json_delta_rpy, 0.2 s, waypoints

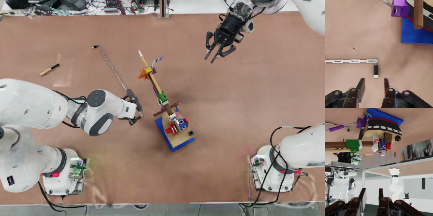R 371 -178 374, -73 56 -40, -60 -80 -2, 22. L 223 176 77, 13 -23 -97, -85 -52 1, 32. Camera -85 18 1042, 34 0 -94, -1 -100 -1

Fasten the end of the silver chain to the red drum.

{"right": {"position": {"x": 0.0, "y": -0.1, "z": 0.0}, "rotation": {"roll": 0.1, "pitch": 0.0, "yaw": 0.1}, "grip": 0.25}, "left": {"position": {"x": -0.3, "y": -0.8, "z": -1.1}, "rotation": {"roll": 0.1, "pitch": 0.1, "yaw": 0.0}}}
